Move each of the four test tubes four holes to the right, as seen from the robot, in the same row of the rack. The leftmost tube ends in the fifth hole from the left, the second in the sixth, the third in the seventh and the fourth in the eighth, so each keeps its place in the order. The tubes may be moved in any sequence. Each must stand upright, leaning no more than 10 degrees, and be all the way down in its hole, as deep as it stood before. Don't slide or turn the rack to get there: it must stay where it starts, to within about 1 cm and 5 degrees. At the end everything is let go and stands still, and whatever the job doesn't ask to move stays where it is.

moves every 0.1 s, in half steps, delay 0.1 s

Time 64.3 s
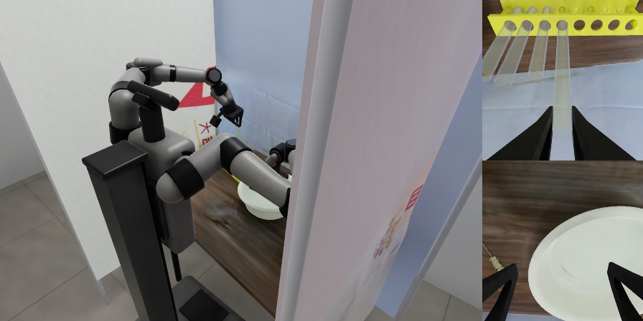C534 R525691463502600499427502568089e531626379 L495667554533592523443500582018e405595519

L502520496
L503520497
L502522499
L500522497
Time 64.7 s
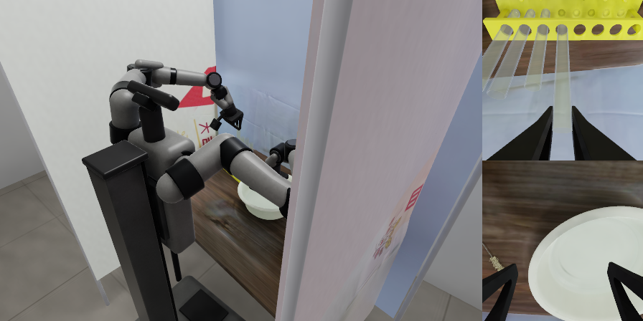C534 R525691463502600499427502568089e531626379 L495671554532592523443499582018e405597519

L502520496
L502518496
L502516496
L503514497
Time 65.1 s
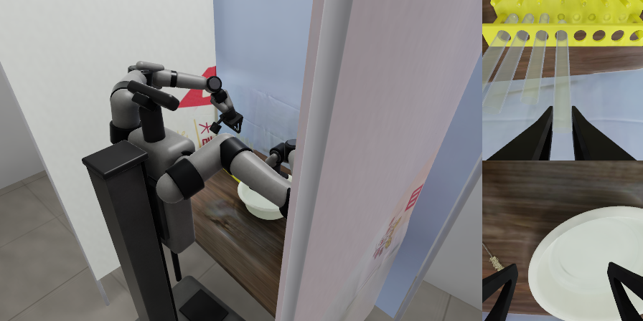C534 R525691463502600499427502568089e531626379 L495675555532592524442499582018e405598520

L505514496
L503514495
L502512496
L502510496
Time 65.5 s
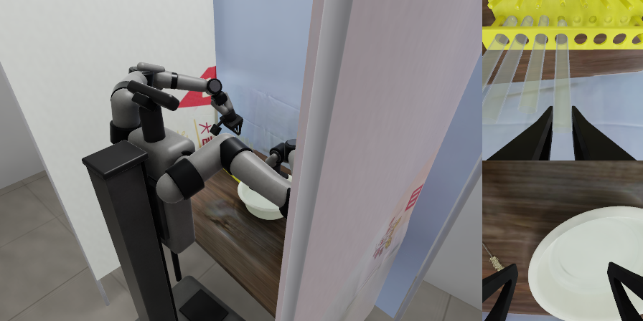C534 R525691463502600499427502568089e531626379 L495678555532592524442499582018e406600520

L505510496
L503508495
L502508496
L503508497
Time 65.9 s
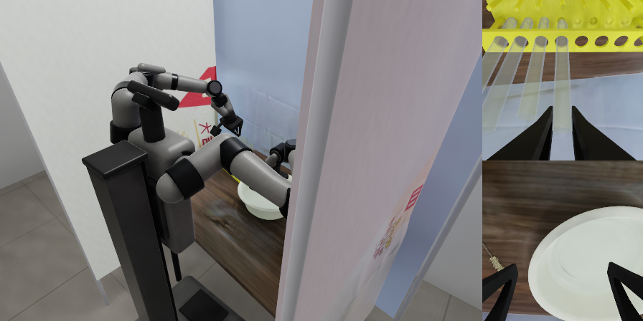C534 R525691463502600499427502568089e531626379 L495679554532592524442499582018e406600521

L503510497
L503512497
L503510497
L502510496
